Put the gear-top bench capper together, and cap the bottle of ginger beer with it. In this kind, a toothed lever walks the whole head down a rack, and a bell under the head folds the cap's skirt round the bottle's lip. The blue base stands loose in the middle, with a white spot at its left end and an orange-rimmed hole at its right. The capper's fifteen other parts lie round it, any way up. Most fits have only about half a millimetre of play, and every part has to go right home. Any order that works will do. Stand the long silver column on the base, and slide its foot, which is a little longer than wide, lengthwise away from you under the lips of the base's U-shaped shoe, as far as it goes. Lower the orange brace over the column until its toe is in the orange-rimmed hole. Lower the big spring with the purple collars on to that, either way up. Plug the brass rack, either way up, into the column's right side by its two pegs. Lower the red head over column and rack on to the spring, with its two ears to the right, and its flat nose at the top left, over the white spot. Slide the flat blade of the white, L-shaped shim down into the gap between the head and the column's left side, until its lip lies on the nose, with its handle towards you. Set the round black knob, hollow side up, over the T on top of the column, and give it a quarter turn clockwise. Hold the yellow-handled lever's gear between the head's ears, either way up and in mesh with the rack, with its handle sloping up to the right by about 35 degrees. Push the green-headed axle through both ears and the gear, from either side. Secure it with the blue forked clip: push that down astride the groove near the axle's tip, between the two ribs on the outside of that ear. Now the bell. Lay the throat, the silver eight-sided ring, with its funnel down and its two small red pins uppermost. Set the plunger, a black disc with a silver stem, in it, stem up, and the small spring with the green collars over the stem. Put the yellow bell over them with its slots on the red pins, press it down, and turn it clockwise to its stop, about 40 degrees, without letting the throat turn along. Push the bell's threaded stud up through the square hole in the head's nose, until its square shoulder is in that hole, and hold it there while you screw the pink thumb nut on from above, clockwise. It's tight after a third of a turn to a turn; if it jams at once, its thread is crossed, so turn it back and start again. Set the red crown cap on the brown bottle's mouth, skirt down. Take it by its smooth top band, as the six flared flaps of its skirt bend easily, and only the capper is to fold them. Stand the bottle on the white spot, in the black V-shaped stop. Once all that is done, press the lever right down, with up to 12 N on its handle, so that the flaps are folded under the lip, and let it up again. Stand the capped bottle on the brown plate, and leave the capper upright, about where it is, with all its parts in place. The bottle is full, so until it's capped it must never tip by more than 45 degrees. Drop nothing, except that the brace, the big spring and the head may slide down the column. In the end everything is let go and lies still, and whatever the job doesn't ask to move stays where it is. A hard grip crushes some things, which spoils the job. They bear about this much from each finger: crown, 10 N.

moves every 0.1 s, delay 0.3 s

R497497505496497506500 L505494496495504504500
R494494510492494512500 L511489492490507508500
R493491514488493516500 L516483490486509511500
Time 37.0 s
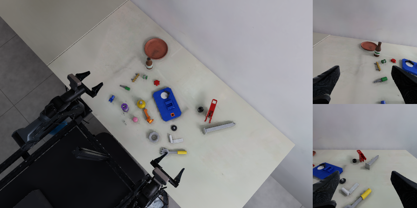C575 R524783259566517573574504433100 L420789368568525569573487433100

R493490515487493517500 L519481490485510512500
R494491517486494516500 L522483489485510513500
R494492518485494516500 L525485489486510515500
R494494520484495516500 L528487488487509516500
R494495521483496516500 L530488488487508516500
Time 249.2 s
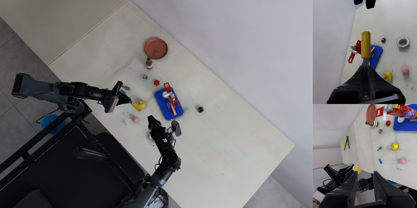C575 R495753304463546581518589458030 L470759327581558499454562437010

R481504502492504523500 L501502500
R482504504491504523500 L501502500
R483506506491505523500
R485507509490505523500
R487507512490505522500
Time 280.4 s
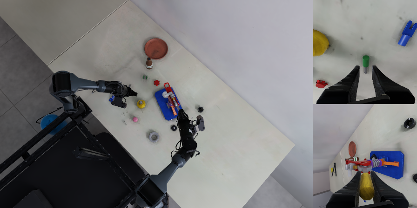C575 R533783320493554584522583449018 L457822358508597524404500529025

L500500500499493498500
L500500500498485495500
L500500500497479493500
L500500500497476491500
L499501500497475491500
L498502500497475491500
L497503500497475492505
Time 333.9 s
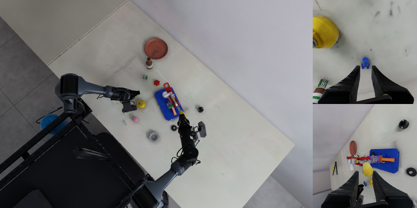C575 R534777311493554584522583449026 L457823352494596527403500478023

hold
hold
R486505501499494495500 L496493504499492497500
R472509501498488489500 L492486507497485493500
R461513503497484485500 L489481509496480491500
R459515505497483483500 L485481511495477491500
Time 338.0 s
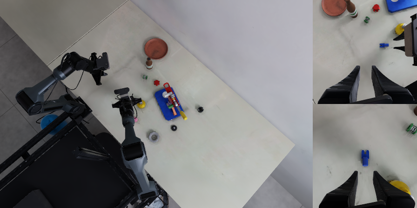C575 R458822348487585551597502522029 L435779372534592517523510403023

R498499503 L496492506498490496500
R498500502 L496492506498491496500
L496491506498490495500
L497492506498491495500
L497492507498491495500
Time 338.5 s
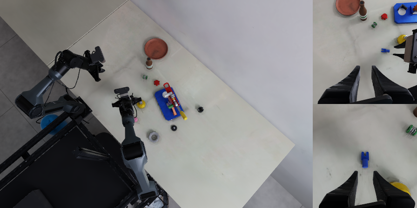C575 R458822349487585551598502522029 L432774375538590521540504408023

L497492507499491496500
L498494505499493497500
L499496504500495498500
L499498503500496498500
L499498503500497499500
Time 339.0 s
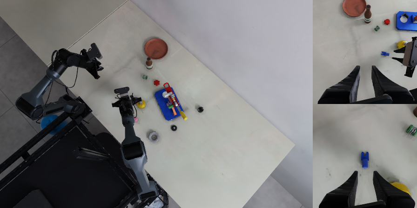C575 R458822349487585551598502522029 L431771376540589522548500412023

L499499504
L500499504
L500499503
L500500502
L500500502
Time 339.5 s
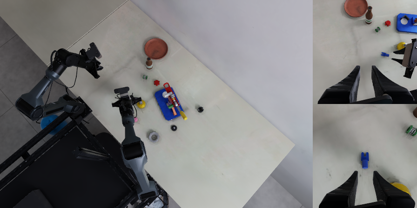C575 R458822350487585552598502522029 L430770376540589523550500414023

hold
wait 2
R499507505
R498513508
R498516510
R498514508
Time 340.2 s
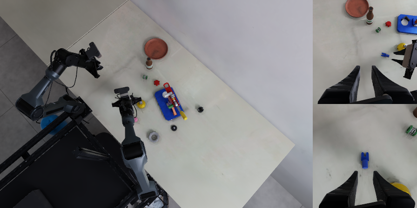C575 R458823350487585552598502522029 L430770376540589523552499414023

R498510506
R498507505
R499506505
R499505505
R499506505
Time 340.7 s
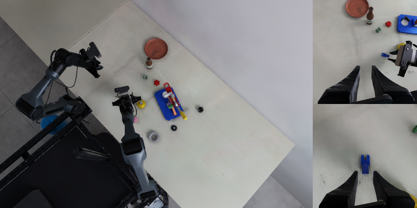C575 R457828353487585551598502522029 L430770377540588523552499414023

R499506505
R499506504
R500503502
hold
hold
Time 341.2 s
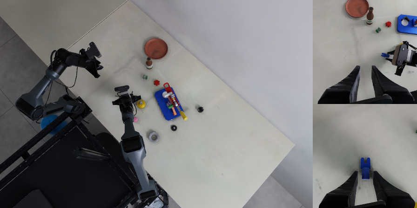C575 R456831355487585551598502522029 L430770377540588523552499414023

hold
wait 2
R499499500501500500471
R499500500500500500471
R500500500500500500487
R501500499500500500488
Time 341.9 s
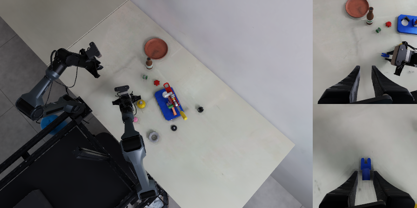C575 R456832355487585552598502522022 L430770377540588523552499414023

R500500499500500500488
R500500499500500500488
R500496499
R500491499
R501478499
R502466499
R502472499
R502482500
R502493500
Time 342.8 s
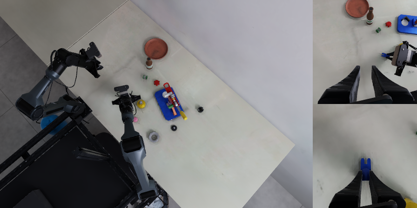C575 R456829355487585552598502522013 L430770377540588523552499414023

R502497499
R502497500
R502497500
R502497500
R502497501
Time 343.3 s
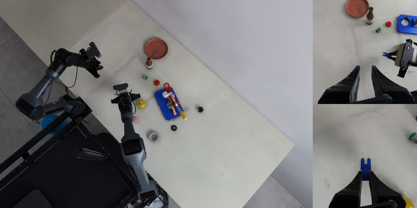C575 R456824355487584552597502522013 L430770377540588523552499414023

R501497501
hold
hold
hold
hold
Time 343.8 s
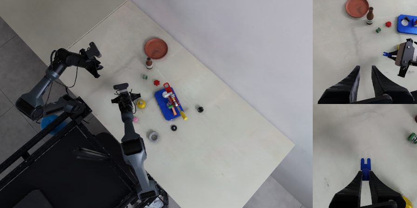C575 R456823355487584552597502522013 L430770377540588523552499414023

R507488490500495494490
R515476479500489489490
R521470472500485484490
R525471469500483481490
R527475470499483480490
R527477471498483480490
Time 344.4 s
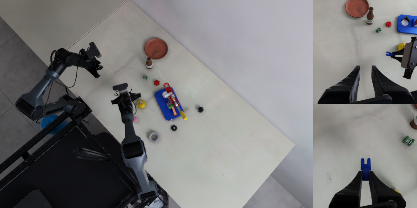C575 R458816352488584552596497528013 L430770377540588523552499414023

R528478473497483480490
R528479474497483480490
R528481475497483480490
R529482476496484480490
R530483478496484479490
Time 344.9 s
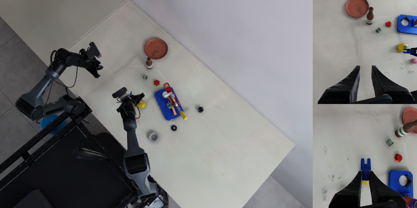C575 R468802342496586551583474549013 L430770377540588523552499414023

R530483479495484479490
R531485481495484479490
R531486482494485480490
R532487485494485480490
R532487486493485480490
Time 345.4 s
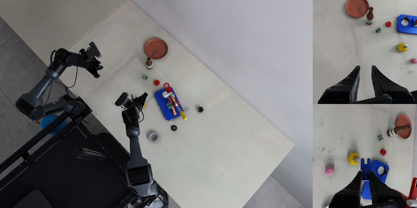C575 R479791334507587549561457567013 L430770377540588523552499414023

R532486489493485479490
R532485492493485480490
R532486494493486480490
R532487495493486480490
R533488496492486480490
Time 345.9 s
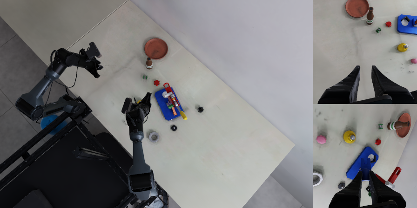C575 R491785329519587545533451581013 L430770377540588523552499414023

R534489497492486480490
R534490499491487480490
R534492501490487480490
R534494503489488480490
R534498504487488480490
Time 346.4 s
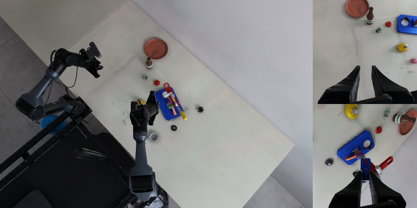C575 R503779327531585542504455589013 L430770377540588523552499414023

R534502505486489480490
R534503507486489480490
R534504509485489480490
R533505510484490481490
R524505507488493487490
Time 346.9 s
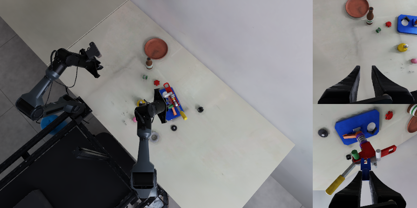C575 R516775328545581538478469592013 L430770377540588523552499414023

R521506506489495488490
R520507507490495489490
R520507507489495488490
R517507505491496491490
R510510503494498494490
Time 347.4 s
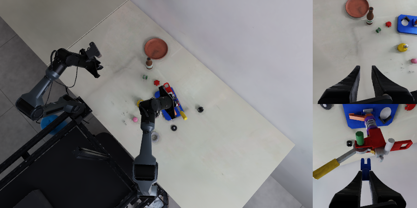C575 R526775332556577532463488592013 L430770377540588523552499414023

R506512501496499496490
R503514501497500497490
R502517500497500498490
R501519501497500498490
R500519502497500498490
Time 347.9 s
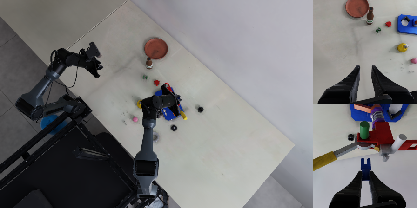C575 R530776334560574530458497591013 L430770377540588523552499414023

R500516502
R500512501
R500510501
R500510501
R500509501
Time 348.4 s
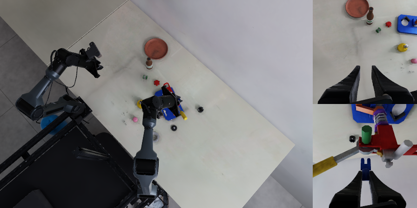C575 R531779333561574528459499591013 L430770377540588523552499414023

R499509502
R499508501
R500505501
R500502501
R500500500
hold
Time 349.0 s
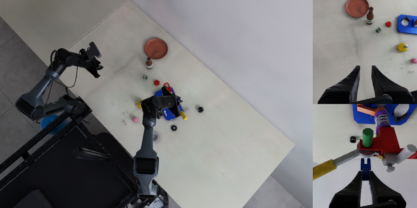C575 R531781333562574527459501591013 L430770377540588523552499414023

hold
R501499500
R502498500
R502501501
R501504501
R500505501
R500507500
R500509500
R500509500
R499508500
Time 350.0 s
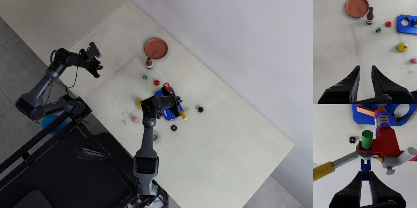C575 R531782334562573528458501591013 L430770377540588523552499414023

R499508499
R499505499
R499503499
R499502499
R499502499
